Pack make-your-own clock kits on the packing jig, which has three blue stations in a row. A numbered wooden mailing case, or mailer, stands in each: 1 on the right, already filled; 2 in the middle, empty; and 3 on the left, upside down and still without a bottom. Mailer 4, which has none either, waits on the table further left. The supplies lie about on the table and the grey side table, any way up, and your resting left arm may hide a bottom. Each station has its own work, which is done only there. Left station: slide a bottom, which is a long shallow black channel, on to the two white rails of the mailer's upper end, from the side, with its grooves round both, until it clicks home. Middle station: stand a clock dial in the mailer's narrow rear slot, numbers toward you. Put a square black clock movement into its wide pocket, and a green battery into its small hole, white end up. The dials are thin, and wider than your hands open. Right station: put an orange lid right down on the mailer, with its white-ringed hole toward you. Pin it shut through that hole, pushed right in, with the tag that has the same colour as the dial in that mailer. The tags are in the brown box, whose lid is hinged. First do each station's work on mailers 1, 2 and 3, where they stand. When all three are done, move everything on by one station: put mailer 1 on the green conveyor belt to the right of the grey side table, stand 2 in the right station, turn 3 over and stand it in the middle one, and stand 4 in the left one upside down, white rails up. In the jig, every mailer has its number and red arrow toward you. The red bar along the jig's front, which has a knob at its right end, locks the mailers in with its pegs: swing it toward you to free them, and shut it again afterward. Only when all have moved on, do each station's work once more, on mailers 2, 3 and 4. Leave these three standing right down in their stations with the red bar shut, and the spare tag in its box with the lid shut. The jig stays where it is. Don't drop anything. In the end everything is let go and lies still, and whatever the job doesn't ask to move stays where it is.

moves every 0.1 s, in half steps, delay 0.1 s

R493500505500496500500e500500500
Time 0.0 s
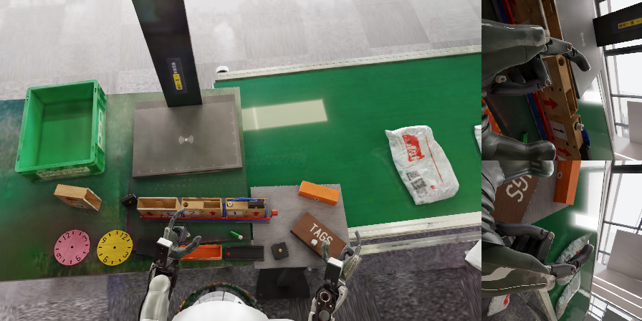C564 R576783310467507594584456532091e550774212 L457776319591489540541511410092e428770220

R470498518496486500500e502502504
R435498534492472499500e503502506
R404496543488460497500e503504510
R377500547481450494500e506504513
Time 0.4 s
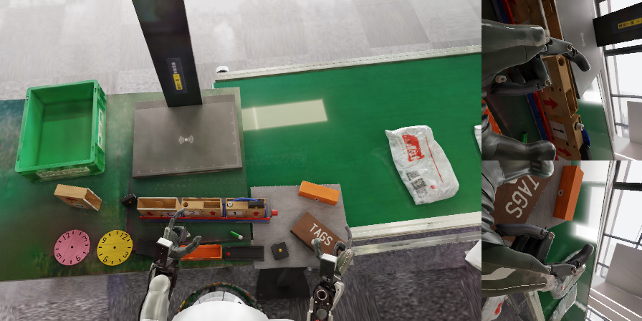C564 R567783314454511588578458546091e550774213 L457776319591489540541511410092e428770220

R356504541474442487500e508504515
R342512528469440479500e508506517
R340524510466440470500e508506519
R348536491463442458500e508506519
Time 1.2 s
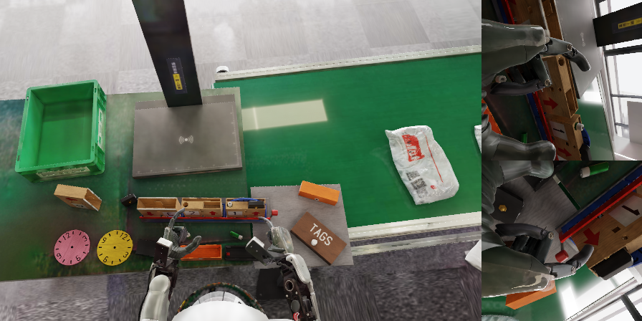C564 R511798314435574517504481598091e553776219 L457776319591489540541511410092e428770220

R484546464482482430500e510504517
R505532473490488435500e508504515
R518520480495492442500e508502513
R523510487498498452500e507502511
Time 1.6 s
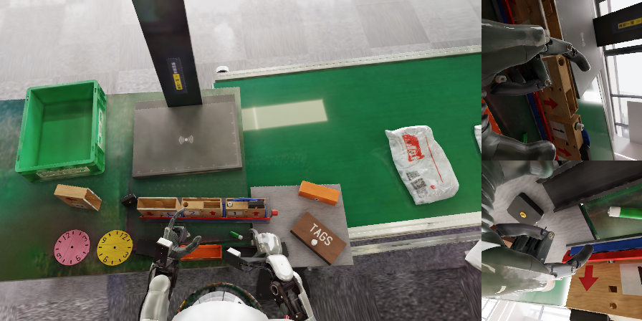C564 R508807307477597500486497599091e554776222 L457776319591489540541511410092e428770220

R521502493502500464500e505502509
R514498496501500478500e503500506
R506498499501500492500e502500504
hold
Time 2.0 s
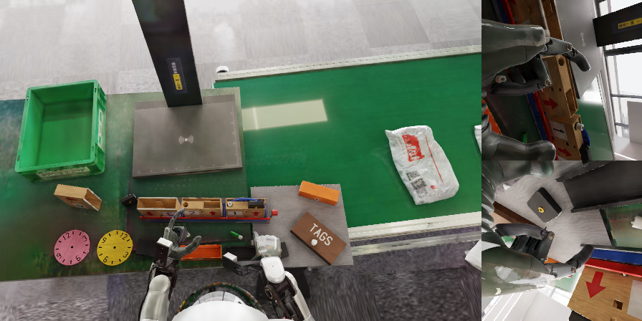C564 R512809305500600500486500599091e555777223 L457776319591489540541511410092e428770220

hold
hold
hold
R500506500500498500484
R500514500500496500484
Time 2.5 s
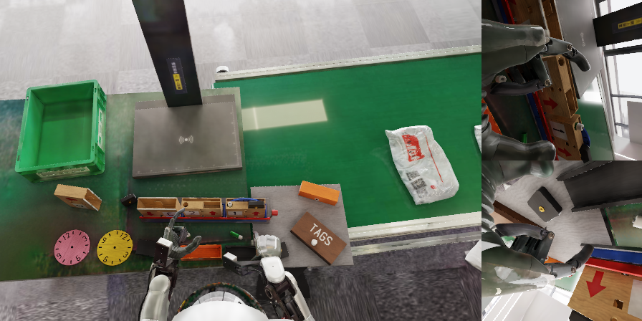C564 R512808305500600500486500599084e556777223 L457776319591489540541511410092e428770220

R502520498500496498493
R502518498500496498500e528504515
R502516498e530504515
R508514501500496498500
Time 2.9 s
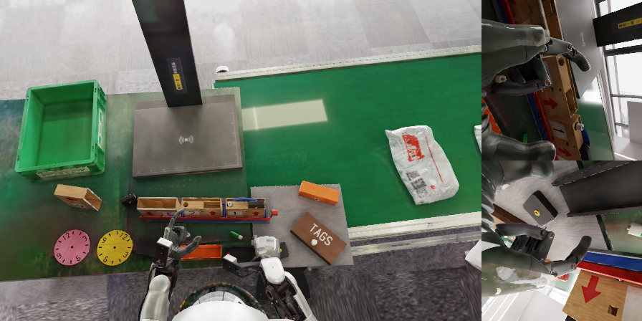C564 R511811305499600500483500599076e558777224 L457776319591489540541511410092e428770220

R504514500
R500510500
R500508500
R500508500
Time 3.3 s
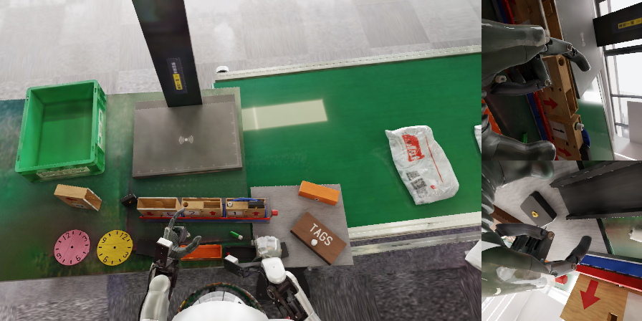C564 R512813305500600500482500598076e561777226 L457776319591489540541511410092e428770220

R500512498
R500512498
R500512498
R500512500
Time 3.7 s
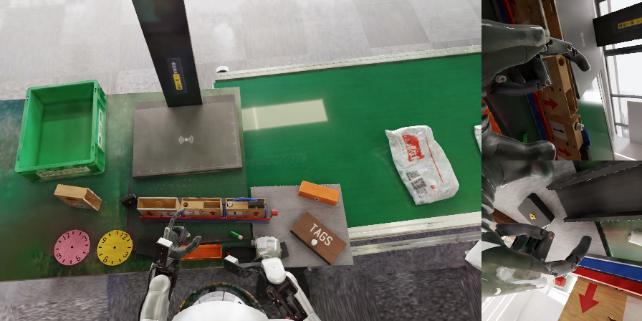C564 R512815305500600500482500598076e561777226 L457776319591489540541511410092e428770220

R502512500
R502506500500498500483
R502504498500498500483
R500502500500500500493
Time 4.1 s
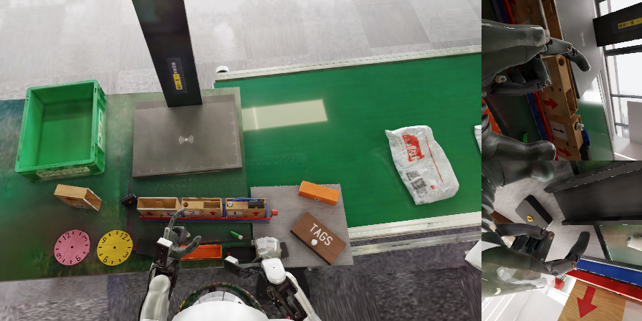C564 R512816305500600500481500598058e561777226 L457776319591489540541511410092e428770220

hold
hold
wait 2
R500504500
R500508500
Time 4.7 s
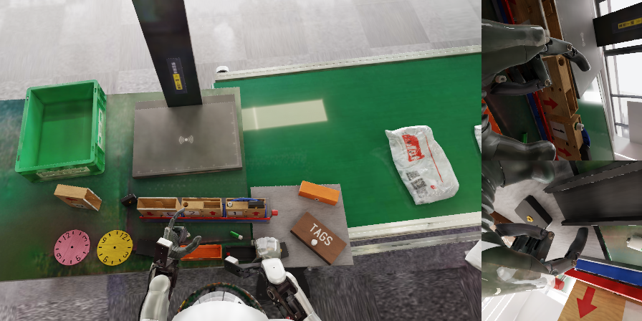C564 R512817305500600500481500598058e561777226 L457776319591489540541511410092e428770220

R500510500
R500506500
R500502500500500500460
R500502500500500500460
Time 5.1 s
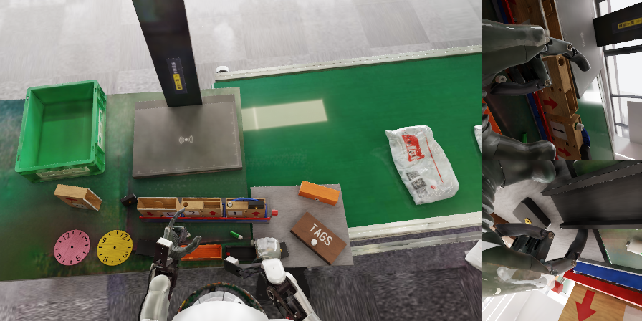C564 R512818305500600500482500598056e561777226 L457776319591489540541511410092e428770220

R500500500500500500460
R500500500500500498460
R500500500500500498460
hold
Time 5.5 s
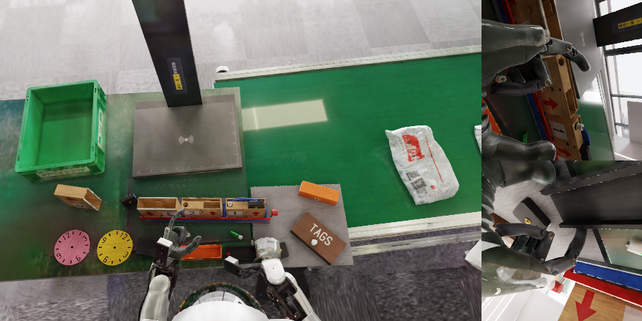C564 R512818305500600500482500598053e561777226 L457776319591489540541511410092e428770220

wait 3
R502492500e506500499
R510468499498502502490e516500500
R518440498e526500501
R521424493e532500502
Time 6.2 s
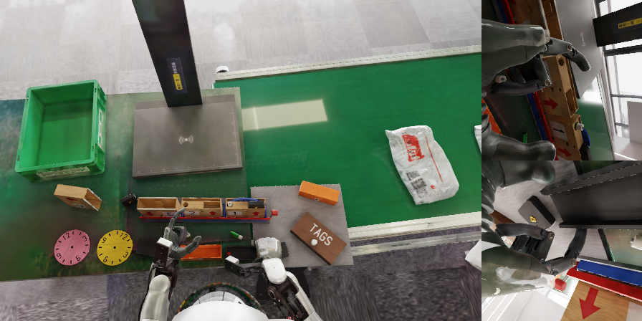C564 R513814304500600498483501598053e563777226 L457776319591489540541511410092e428770220

R519430488500498502490e532500502
R513452490e523500503
R508478497e512500501
R502494500
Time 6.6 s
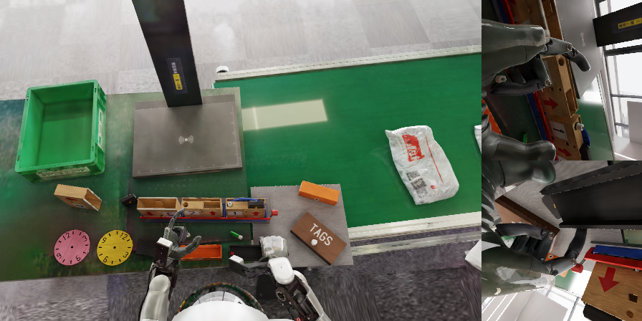C564 R517803302499600498482502598053e567777227 L457776319591489540541511410092e428770220

hold
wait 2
R498498500e502500502
R492498499500498504490e502500504
R484498498497496508490e503500506
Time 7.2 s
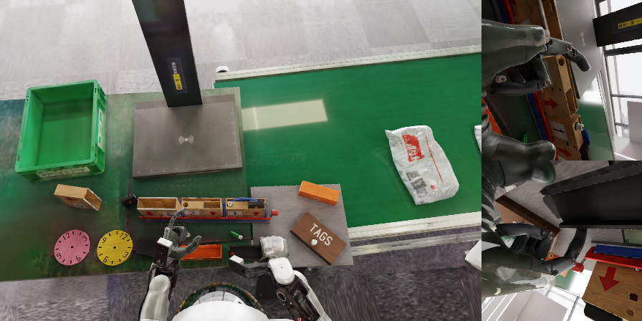C564 R516802302498600498482501598053e568777227 L457776319591489540541511410092e428770220

R477500495493494511490e501500510
R471500493494492515490e501500512
R465498492492490517490e502500514
R458498489488490519490e502500518
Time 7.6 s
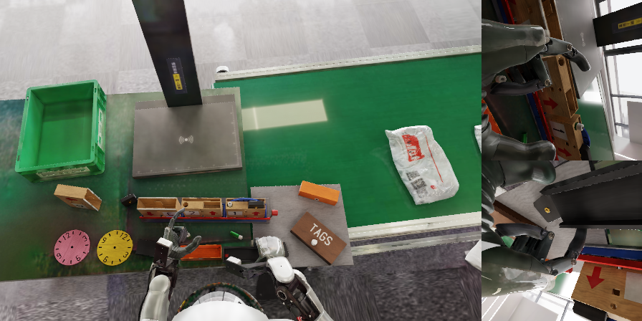C564 R511802301489599494477504597053e568777229 L457776319591489540541511410092e428770220

R454496487486488522490e503500522
R454494487485488524490e503500522
R452488485483488528490e503498524
R450484482481488528490e503498526
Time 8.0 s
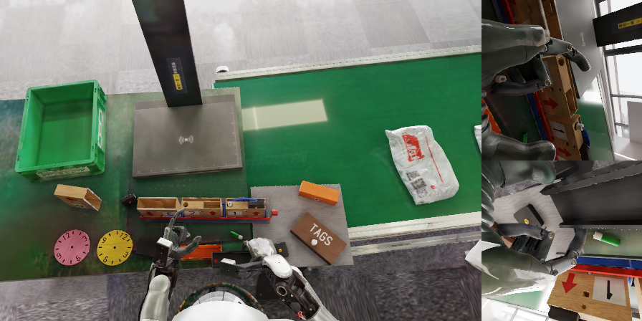C564 R501801297473594481467509594053e569777233 L457776319591489540541511410092e428770220

R451482479479488529490e503498528
R454480481477488529490e503496530
R456476481475488531490e504496532
R458470481475490531490e504496532
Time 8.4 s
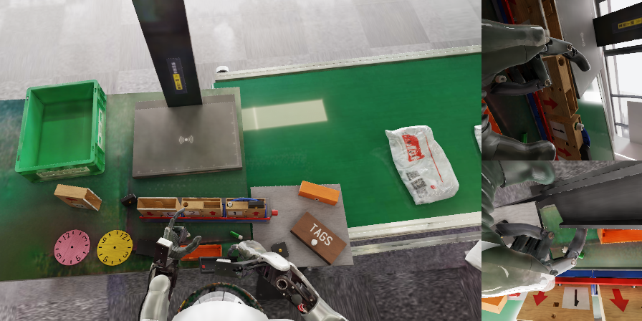C564 R491796293456582463456516588053e569777238 L457776319591489540541511410092e428770220

R462468482473490529490e504494532
R466466484471490530490e504494534
R470462487469492530490e504492534
R473460491467492528490e504492534
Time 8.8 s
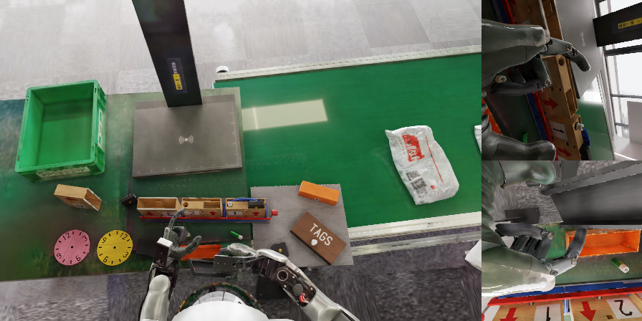C564 R482788288441556442444524579053e570775245 L457776319591489540541511410092e428770220

R477458495467494526490e504490534
R482458498469496526490e504490532
R486458502467496524490e506490532
R489458507466496522490e504490532
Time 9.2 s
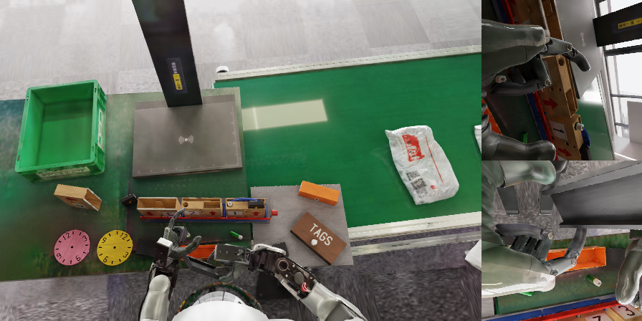C564 R478780286436531430436530571053e571774250 L457776319591489540541511410092e428770220

R493460511466498520490e503488530
R496462515466500520490e505488528
R496464519468500518490e505488528
R498466520470500516490e503488528
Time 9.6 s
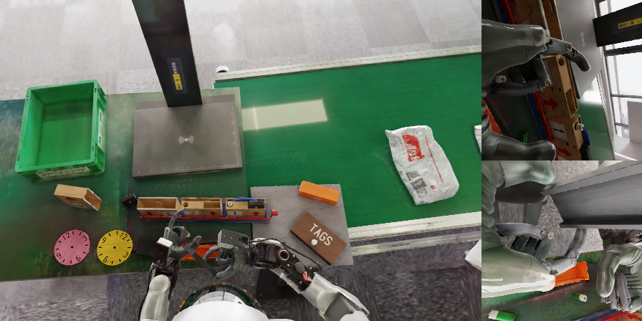C564 R476771288435502424430536561053e572772256 L457776319591489540541511410092e428770220

R501468522469502514490e505488524
R501472524471502511490e505488522
R501474524473502511490e503490522
R503476524477502511490e502490520
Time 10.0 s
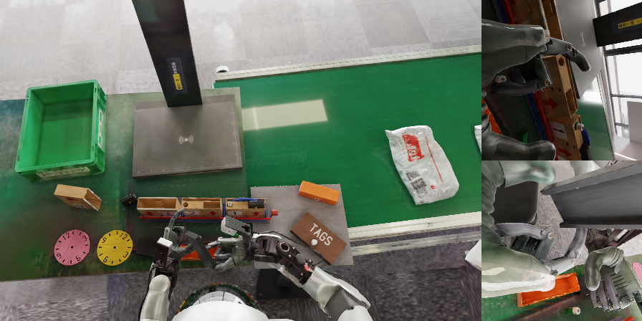C564 R476764292435478427426541553053e572769261 L457776319591489540541511410092e428770220

R503480524479502508490e504490516
R503484522481502506490e502492514
R502488520485502506490e501492512
R504492516486502504490e503494510
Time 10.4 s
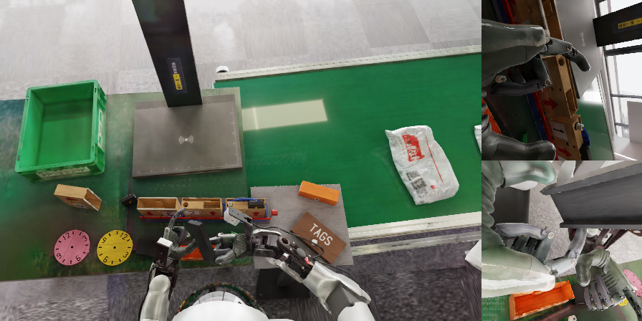C564 R477760296437463432424544547053e573768264 L457776319591489540541511410092e428770220

R503494512490502503490e503496508
R501498508e500498504
R500500504e500498502
hold
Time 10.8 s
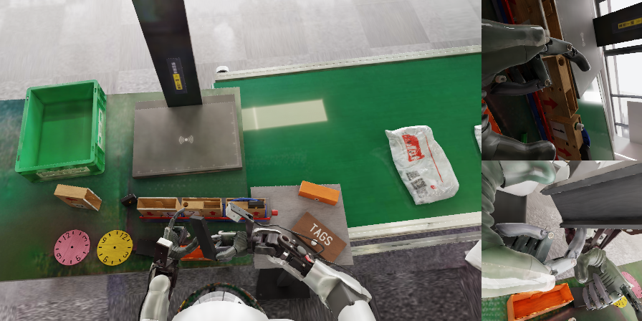C564 R477759298437458435423545546053e573767265 L457776319591489540541511410092e427771220

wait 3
L498494502505500506500e492502503
L497476508517502524500e473504513
L494448515538504546500e447506526
L494424515555506562500e424506539
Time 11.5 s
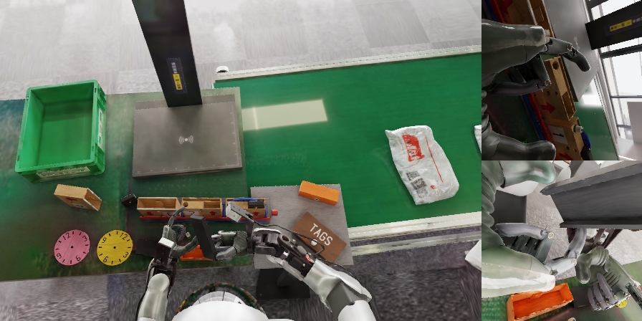C564 R477758298437458435423545546053e573767265 L456772321592500539537530412092e421771223

L497412506569508575500e407500547
L501406492580510579500e395492552
L507410477586514581500e390480555
L512424462587516576500e394470555
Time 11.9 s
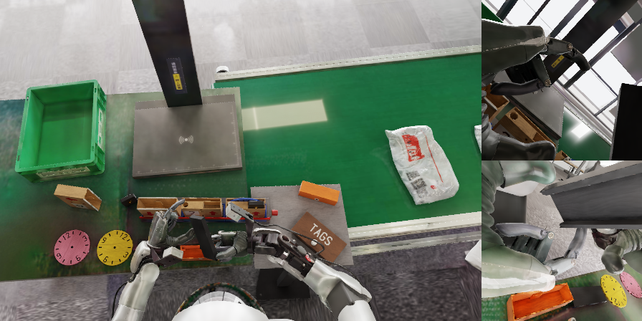C564 R477758298437458435423545546053e573767265 L457756320588526540506577437092e406770231

L513442454582518567500e403464547
L509462453569518556500e418462538
L505478459553516542500e437466527
L503488473533510524500e462478517
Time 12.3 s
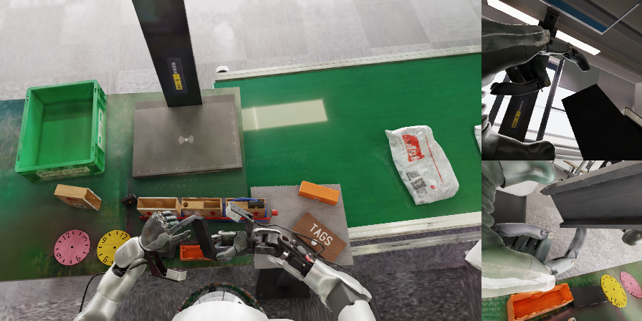C564 R477758298437458435423545546053e573767265 L459745311578539549462592487092e388764239

L501496488513504511500e483490506
hold
hold
hold
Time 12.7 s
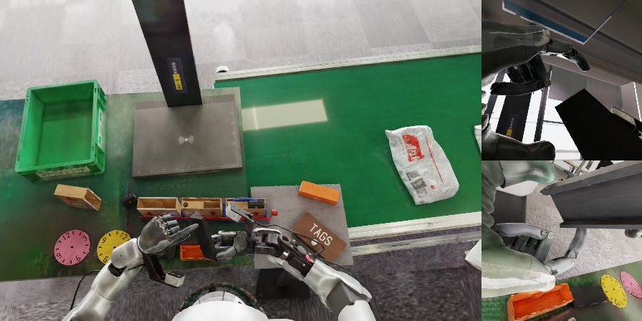C564 R477758298437458435423545546053e573767265 L459744309576540551455589497092e384761241

hold
L504500498505500506500e493496505
L511500491518502518500e478482519
L516500484534504534500e460464533
L516502478545506541500e446450540
L509502475547506539500e446444538
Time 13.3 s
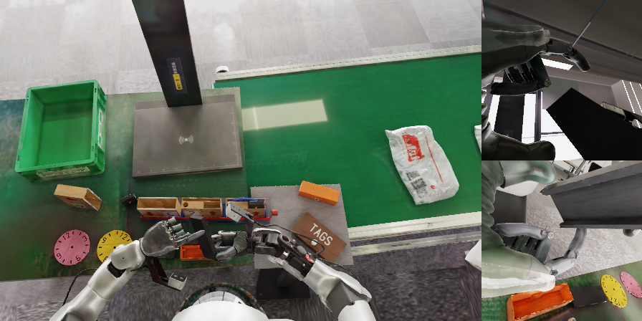C564 R477758298437458435423545546053e573767265 L462745306570543557441579512092e379757245

L501502476540506534500e453448530
L496500484527504521500e470464518
L497500494511502509500e487484508
hold
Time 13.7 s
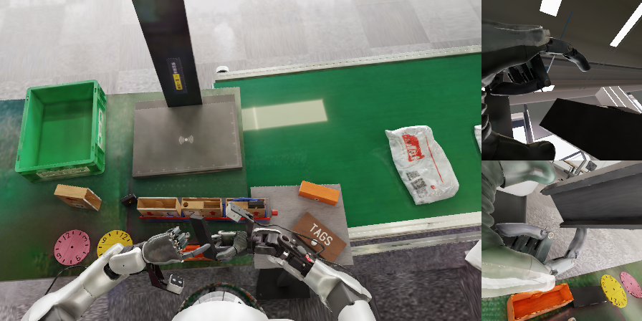C564 R477758298437458435423545546053e573767265 L462746302563542565427561531092e371749250

hold
hold
hold
L505502506500500500483
L507504509500500500483
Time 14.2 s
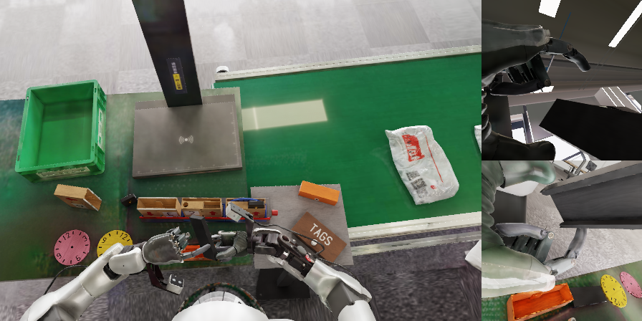C564 R477758298437458435423545546053e573767265 L462746303563542565427561531084e371749251

L509504511500498500492
L509504511
L509504511
L509504509
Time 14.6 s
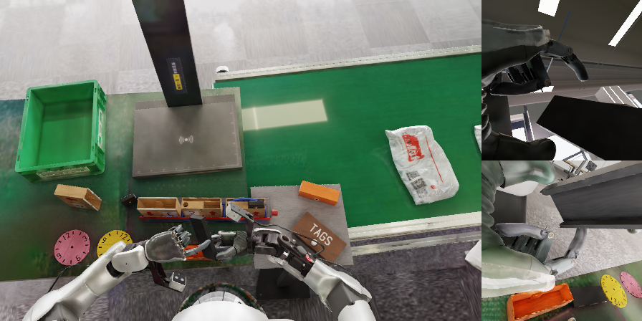C564 R477758298437458435423545546053e573767265 L464747304562542566427561531076e372749252

L507504507
L507504507e502494514
L507502507e500492514
L505502507
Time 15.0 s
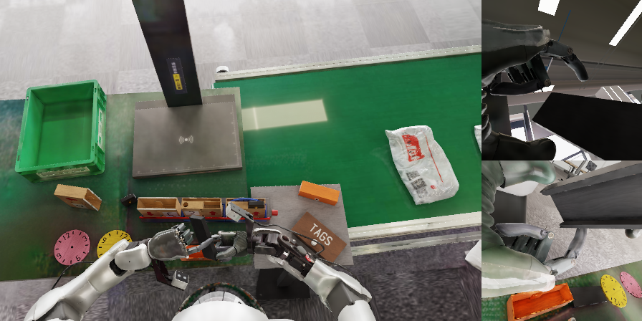C564 R477758298437458435423545546053e573767265 L465747306563542566427561531076e373749254

L505504507
L507504507
L509504507
L509504507
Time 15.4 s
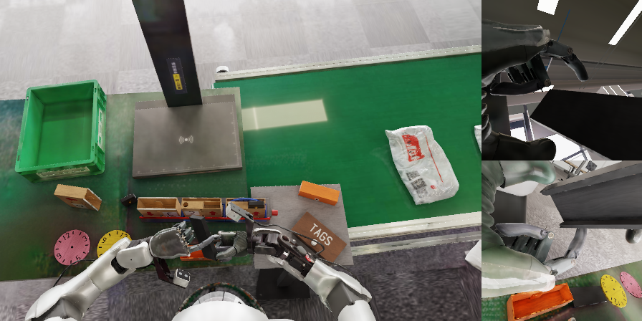C564 R477758298437458435423545546053e573767265 L466748307562542566427561531076e374749255

L509504507
L507502505
L504500504500500500460
L502500502500500500460
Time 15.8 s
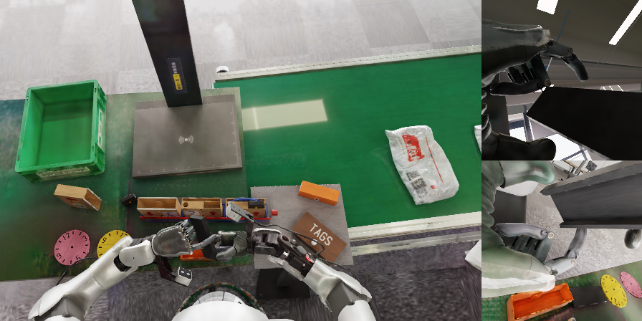C564 R477758298437458435423545546053e573767265 L467749308562542566427561531064e375750256

L502502502500500500460
L500502502500500500460
L500502500500500500460
L500502500500500500460
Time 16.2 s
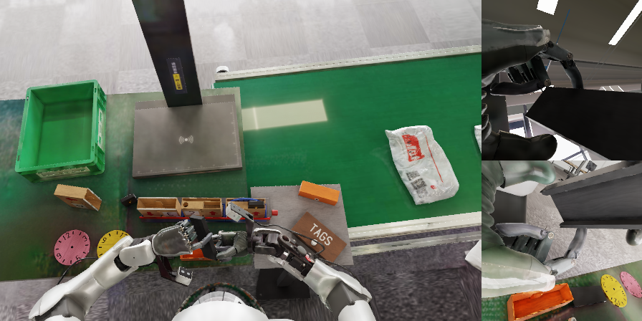C564 R477759298437458435423545546053e573767265 L467749308562542566427561531051e376750256

hold
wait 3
R500500500500500500525
R500500500500500500525
R500500500500500500520
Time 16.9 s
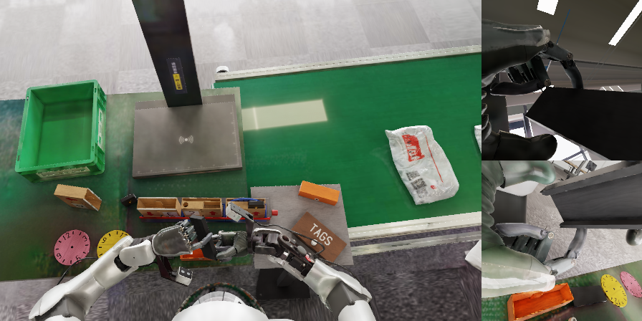C564 R477758298437458435423545546067e573767265 L467749308562542566427560531051e376750256

R500500500500500500506
hold
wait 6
R507504509
R514506518
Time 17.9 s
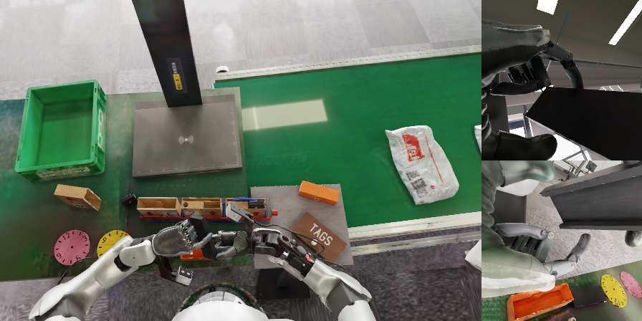C564 R477758298437458434423545545070e573767265 L467749308562542566427561531051e376750256

R519510528502502500500
R519510528e516484520
R519510528504504500500e517484522
R519512526
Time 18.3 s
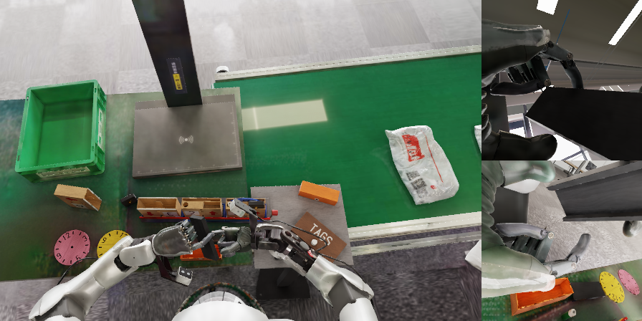C564 R480759302437458434423543546070e575765268 L467749308562542566427561531051e376750256

R514510517
R515514506504502500500
R518520498506504499500
R522526495506504497500
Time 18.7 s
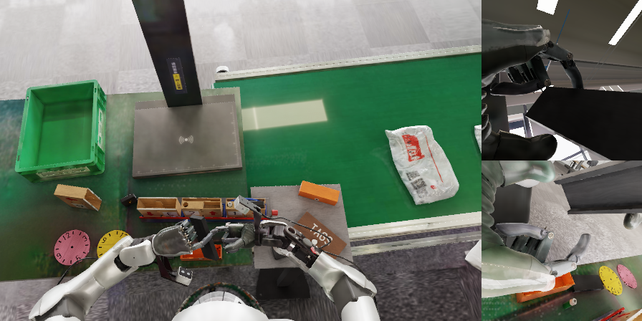C564 R483761305436461434423542549070e577764269 L467749308562542566427561531051e376750256

R521524493506504497500
R519522494506504499500
R517522494506504499500
R515520494
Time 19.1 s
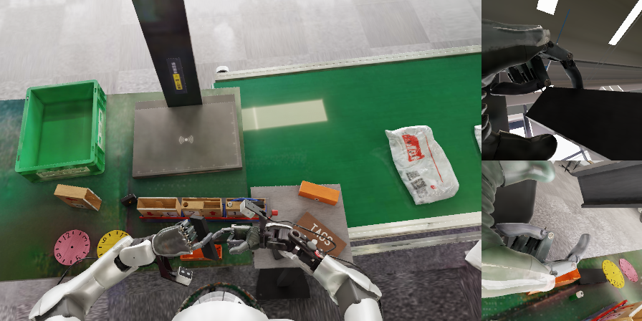C564 R487765304434464434425540553070e580765267 L467749308562542566427561531051e376750256

R515516494504502498500
R510512497
R510508497502502498500
R512508497500502496500
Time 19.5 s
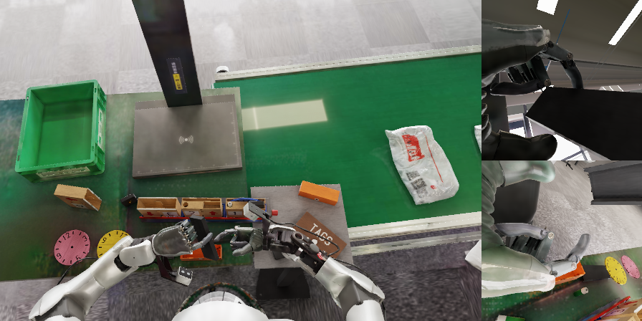C564 R489767303433467433426539555070e582765265 L467749308562542566427561531051e376750256

R516508496499502494500
R514506496499502494500
R512506497501502494500
R512506497
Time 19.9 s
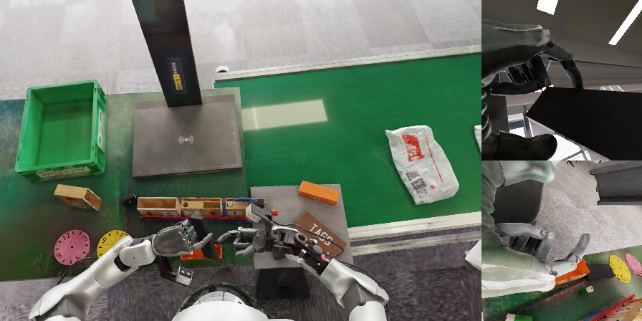C564 R491768302432469434427541555070e585765264 L467749308562542566427561531051e376750256

R512506497500502496500
R510506497499502494500e518492502
R510506497e519490504
R510504499502502496500
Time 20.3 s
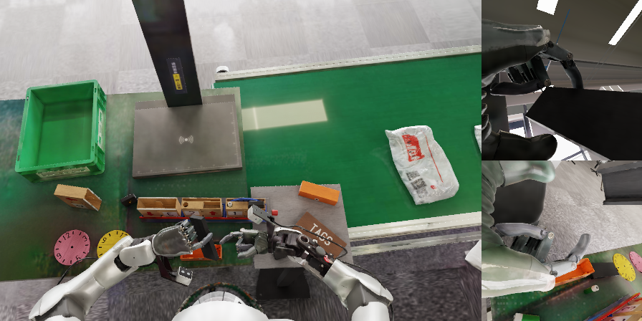C564 R493769301431471434429543556070e587764264 L467749308562542566427561531051e376750256

R510504499
R510506497501502494500
R509508495499502494500
R509508495
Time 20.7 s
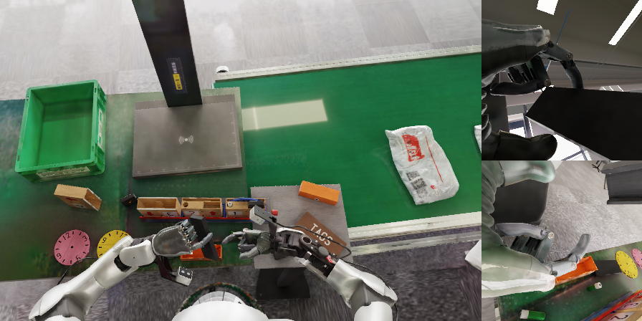C564 R495769300429473434431544557070e590763264 L467749308562542566427561531051e376750256

R509508495500500496500
R506504497
R502504500
R502504500
